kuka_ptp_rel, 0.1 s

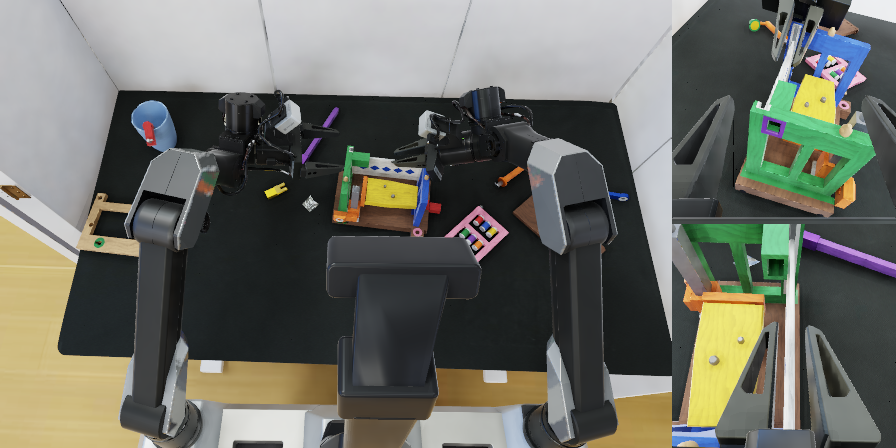R joints 14 132 -102 17 52 -54, 467 -73 131, 11 88 -47, 99 -12 0, 20. L joints -14 130 -82 -27 -68 20, 456 56 174, 8 -98 -16, -98 -11 18, 83. Camera -30 40 968, 39 1 -92, 1 -100 -1

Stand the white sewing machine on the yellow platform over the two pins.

R: GRIP(20.7)
L: GRIP(84.0)
